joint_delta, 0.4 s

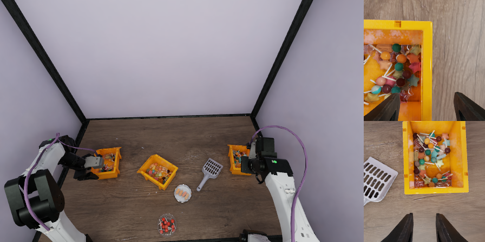R joints -10 68 61 -53 -1 -1, 289 -351 177, 48 -8 -87, -16 -99 0, 21. L joints 19 110 85 -74 25 106, 327 345 93, 2 -44 -90, -99 -10 3, 51. Camera -55 -30 873, 66 -5 -75, -5 -100 1

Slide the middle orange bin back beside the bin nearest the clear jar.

R500500500500500500501 L480508454563520487501
